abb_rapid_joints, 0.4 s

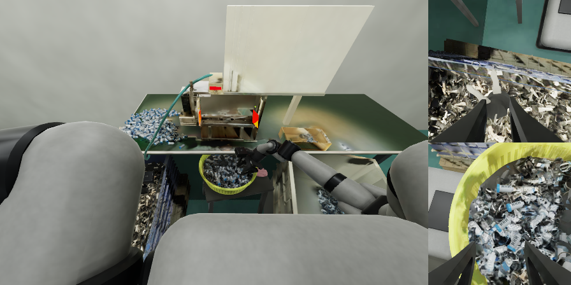R joints -11 38 -29 -103 -17 10 -76, 453 -64 4, -16 58 -80, 98 22 -4, 49. L joints -24 87 -59 -101 6 -6 -30, 352 361 -6, 18 -31 -93, -98 -16 -13, 22. Torso joints 501. Base. Camera 64 58 588, 69 1 -72, 1 -100 0
T_ROB_R: MoveAbsJ [-10.5,37.7,-28.8,-103.3,-16.9,9.8,-76.2], vmax, fine, tool0;
T_ROB_R: g_MoveTo 49.0;
T_ROB_L: MoveAbsJ [-24.2,86.9,-59.3,-101.2,6.1,-6.1,-30.3], vmax, fine, tool0;
T_ROB_L: g_MoveTo 22.0;
Set_torso [501.5];
Set_base [0.0,0.0,0.0];

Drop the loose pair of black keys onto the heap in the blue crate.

T_ROB_R: MoveAbsJ [-17.4,24.4,-32.6,-86.3,-25.1,-1.5,-83.5], vmax, fine, tool0;
T_ROB_R: g_MoveTo 46.0;
T_ROB_L: MoveAbsJ [-13.9,85.0,-53.5,-81.7,20.4,-17.8,-28.8], vmax, fine, tool0;
T_ROB_L: g_MoveTo 0.0;
